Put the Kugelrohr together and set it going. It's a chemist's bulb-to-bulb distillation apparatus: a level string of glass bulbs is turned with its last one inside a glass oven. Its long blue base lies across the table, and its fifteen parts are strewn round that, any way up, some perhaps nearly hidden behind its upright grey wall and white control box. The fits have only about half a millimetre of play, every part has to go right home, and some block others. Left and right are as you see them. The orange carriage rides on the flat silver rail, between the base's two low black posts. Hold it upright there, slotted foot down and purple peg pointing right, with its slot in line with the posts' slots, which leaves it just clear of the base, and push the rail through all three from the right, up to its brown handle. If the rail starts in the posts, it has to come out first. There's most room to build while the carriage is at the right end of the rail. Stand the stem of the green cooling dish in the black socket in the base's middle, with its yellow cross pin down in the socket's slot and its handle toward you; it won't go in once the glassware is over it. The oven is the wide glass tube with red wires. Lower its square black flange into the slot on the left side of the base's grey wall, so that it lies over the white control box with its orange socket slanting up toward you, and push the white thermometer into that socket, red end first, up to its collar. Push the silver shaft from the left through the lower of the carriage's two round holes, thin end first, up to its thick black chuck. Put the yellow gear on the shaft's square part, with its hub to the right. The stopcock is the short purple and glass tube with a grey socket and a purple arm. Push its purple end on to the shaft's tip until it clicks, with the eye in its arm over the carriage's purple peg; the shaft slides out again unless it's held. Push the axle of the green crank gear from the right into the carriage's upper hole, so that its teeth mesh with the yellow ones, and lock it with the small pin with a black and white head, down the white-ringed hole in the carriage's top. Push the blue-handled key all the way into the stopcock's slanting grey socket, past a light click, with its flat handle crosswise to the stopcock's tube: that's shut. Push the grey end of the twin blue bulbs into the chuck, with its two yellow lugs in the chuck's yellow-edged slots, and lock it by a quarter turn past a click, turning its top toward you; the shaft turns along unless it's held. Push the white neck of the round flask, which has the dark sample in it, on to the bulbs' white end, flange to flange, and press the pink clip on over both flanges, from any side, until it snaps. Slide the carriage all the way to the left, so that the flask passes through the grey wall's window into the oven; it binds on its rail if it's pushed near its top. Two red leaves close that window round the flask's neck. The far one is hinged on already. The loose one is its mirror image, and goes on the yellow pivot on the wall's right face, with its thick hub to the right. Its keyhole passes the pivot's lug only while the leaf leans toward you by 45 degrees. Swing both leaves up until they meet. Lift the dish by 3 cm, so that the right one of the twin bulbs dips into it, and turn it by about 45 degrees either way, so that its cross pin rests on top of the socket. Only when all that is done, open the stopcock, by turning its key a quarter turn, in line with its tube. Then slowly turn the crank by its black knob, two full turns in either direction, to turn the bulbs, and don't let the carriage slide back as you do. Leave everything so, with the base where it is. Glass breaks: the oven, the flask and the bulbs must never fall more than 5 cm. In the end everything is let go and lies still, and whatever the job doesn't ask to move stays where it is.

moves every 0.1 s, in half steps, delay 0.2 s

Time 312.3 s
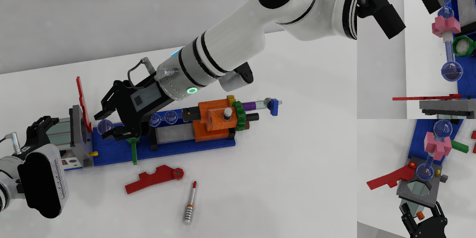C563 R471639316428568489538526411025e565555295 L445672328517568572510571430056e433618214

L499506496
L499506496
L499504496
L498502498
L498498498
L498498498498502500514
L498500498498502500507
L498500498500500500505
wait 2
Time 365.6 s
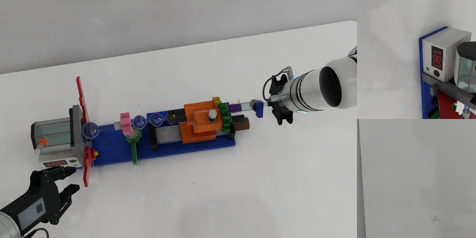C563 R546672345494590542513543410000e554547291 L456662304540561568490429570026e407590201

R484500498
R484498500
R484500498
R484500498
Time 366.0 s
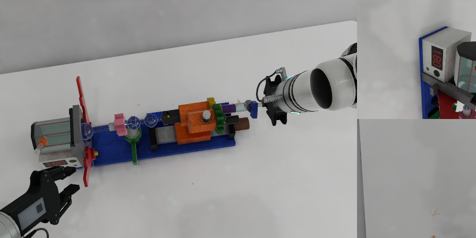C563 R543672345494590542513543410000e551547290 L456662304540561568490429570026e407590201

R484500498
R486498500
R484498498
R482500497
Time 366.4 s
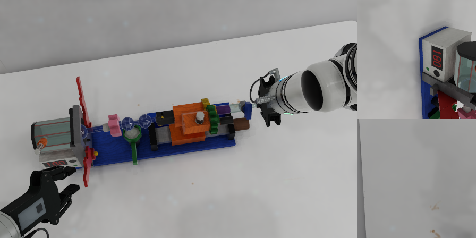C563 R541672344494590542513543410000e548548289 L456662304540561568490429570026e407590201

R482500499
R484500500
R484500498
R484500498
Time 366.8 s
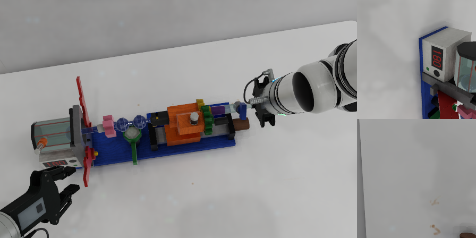C563 R538672344494590542513543410000e546548288 L456662304540561568490429570026e407590201

R484498498
R486498498
R484500500
R482500499
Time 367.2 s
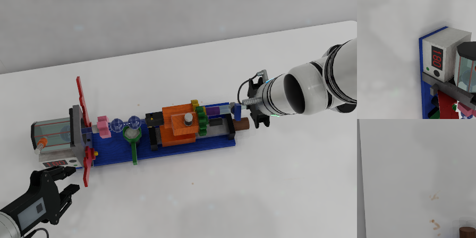C563 R535672343494591542513542410000e544548287 L456662304540561568490429570026e407590201

R488498498
R494498499
hold
hold
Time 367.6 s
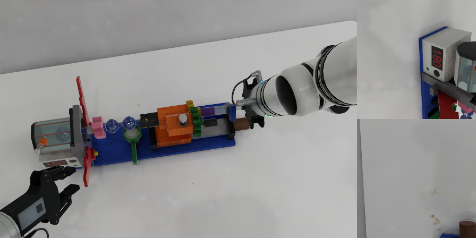C563 R533672343494590542513543410000e542548286 L456662304540561568490429570026e406590201

hold
R503492496 L506472501501506508493
R509484493 L514442502501512518493
R513482496 L513438506503516523495
R510464489 L516464502502520525500
R507448479 L516482502502522529500
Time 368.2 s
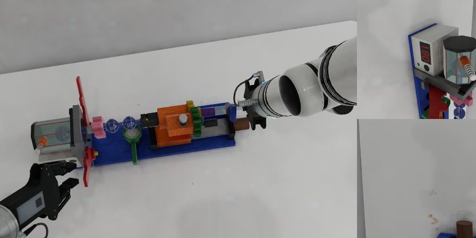C563 R534671342493591542513542410000e542546286 L458655304539564566498429570021e405588202

R502462488 L519498507501522531500
R502486500 L521510509501524531500
L525520506502524529500
L525520508502524529500
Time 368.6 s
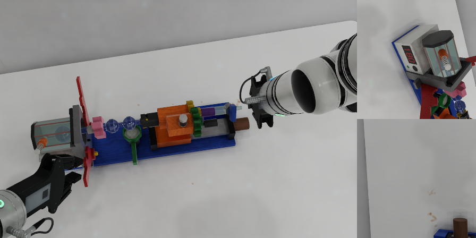C563 R535664339493590542513543410000e543539284 L461652305535571561522431568020e404587210

L527520508500522528500
L527518510502522529500
L527520508502524529500
L525520508502524529500
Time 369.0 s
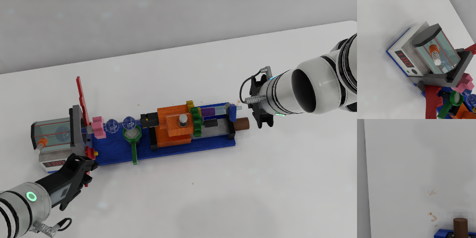C563 R535663339493590542513543410000e543539284 L465657305528578555547438563020e405590222

L525520510502524529500
L525520510502524527500
L525520510502522527500
L525520508502522529500
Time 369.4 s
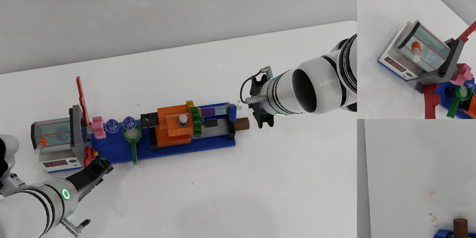C563 R535663339493590542513543410000e543539284 L469662306520583551569450553020e410593234

L527520508502524529500
L527520510502524529500
L527520510502522529500
L527520508502522529500
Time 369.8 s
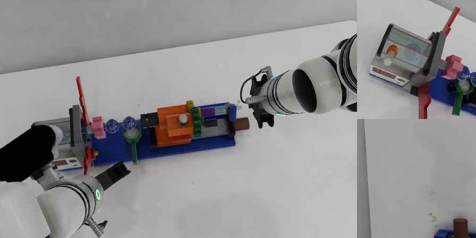C563 R535663339493590542513543410000e543539284 L473667307511586549585466541020e417595245

L527518508500522526500
L523516508501518520500
L519512505501514516500
L510506502500508510500
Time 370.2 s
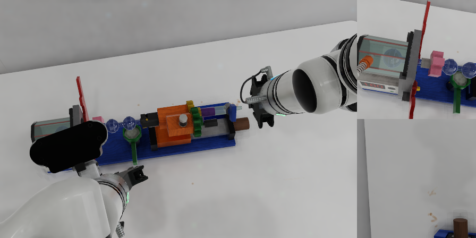C563 R535663339493590542513543410000e543539284 L478671309501588548595484527020e427597255

L510504504501508508500
L508508503500510512500
L512510504502512514500
L513510506502512514500
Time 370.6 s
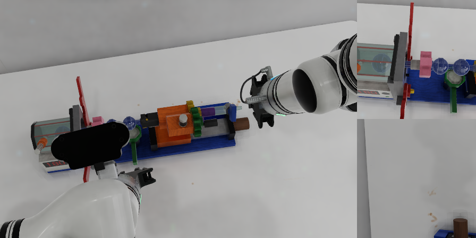C563 R535663339493590542513543410000e543539284 L479673309497588548597492521020e432597259

L512506504500508510500
L508502503e512490514
Le503490509
hold
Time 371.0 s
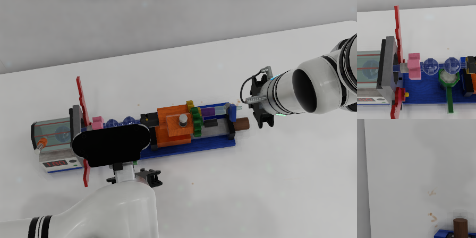C563 R535663339493590542513543410000e543539284 L481675310493587549599499515020e437597261

hold
hold
L494510527500504500500
L490518551
L485518556500502502500
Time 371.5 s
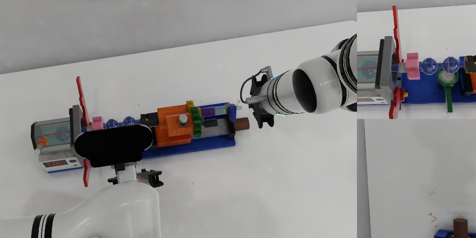C563 R535663339493590542513543410000e543539284 L482676310493587549599500514020e437596262

L492512537
L498516524
L499522518
L500522516
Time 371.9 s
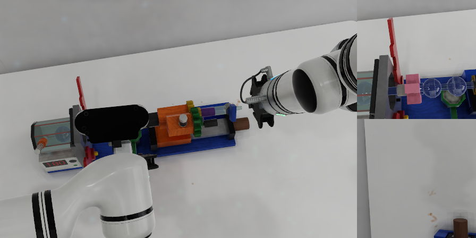C563 R535663339493590542513543410000e543539284 L479679320493587549599501512020e437595264

L500518512
L501514508
L503512507
L501512508
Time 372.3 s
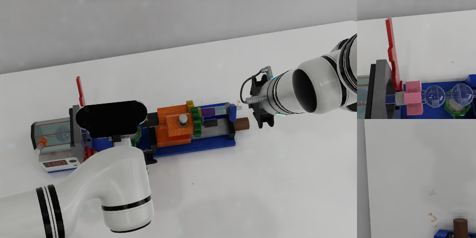C563 R535663339493590542513543410000e543539284 L479683323493587549599501512020e438595264

L501514506
L501514506
L504508503
L502504500500502500480
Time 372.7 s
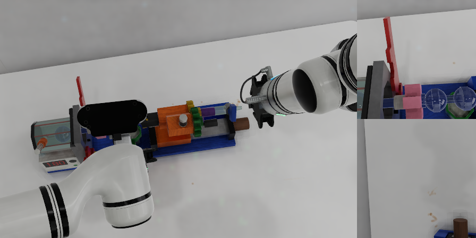C563 R535663339493590542513543410000e543539284 L478685324493587549599501512020e439596264

L502502498500502500480
L500500500500500500490
L500500498500500500493
L500500498500500500493
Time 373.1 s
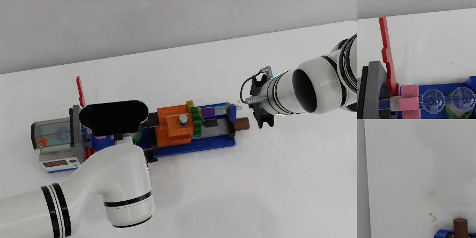C563 R535663339493590542513543410000e543539284 L479686325494587549599501511008e439596264

L500502498500500500493
L500502498
L498500500
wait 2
L500494500
L500488500
L500488500
L500486498
L500484498
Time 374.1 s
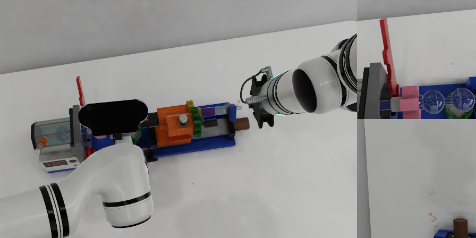C563 R535663339493590542513543410000e543539284 L479685325494587549599501511008e439596264

L500500500
L500500500
hold
hold
